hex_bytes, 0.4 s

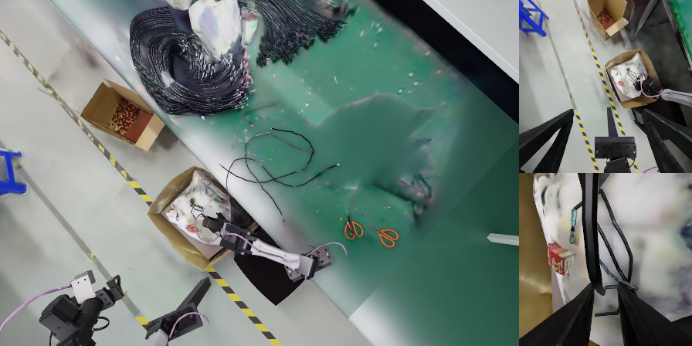R -270 1570 -52, -47 87 16, 69 25 68, 29. L -508 935 -240, -17 89 41, 92 -1 40, 90. Camera 1235, 0 99 14, 100 0 0

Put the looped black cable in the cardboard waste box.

8DC79A63E7FB7F9801AAD800800800800800800000
